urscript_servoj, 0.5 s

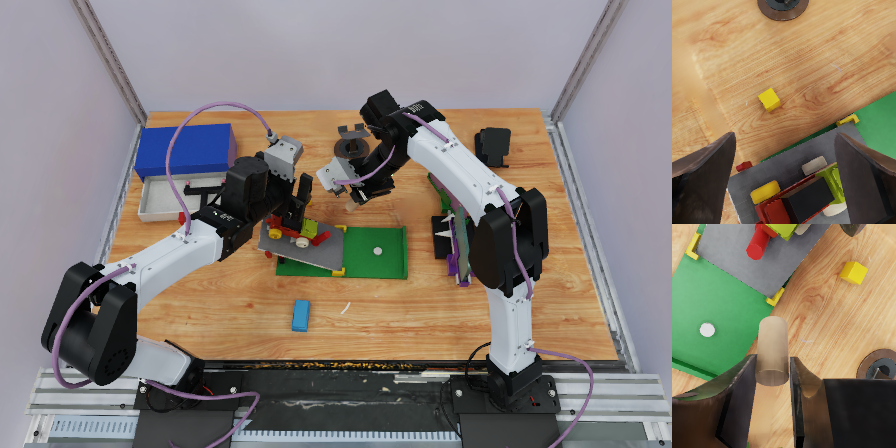R joints 31 117 113 -71 -30 -89, 354 -27 171, -8 55 -83, 84 48 24, 23. L joints -29 80 49 5 -1 3, 371 109 175, 80 -42 -43, -49 -87 -6, 69. Camera -196 -4 958, 52 2 -85, 1 -100 -2
servoj([0.5363, 2.0351, 1.9649, -1.2450, -0.5318, -1.5469]) # right
rq_move(191) # right
servoj([-0.4994, 1.3896, 0.8549, 0.0900, -0.0161, 0.0593]) # left
rq_move(61) # left

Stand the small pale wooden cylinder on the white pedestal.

servoj([0.6536, 2.0074, 1.7586, -1.2410, -0.1262, -1.6038]) # right
rq_move(255) # right
servoj([-0.4631, 1.6248, 1.2706, -0.4515, -0.1745, -0.1893]) # left
rq_move(60) # left
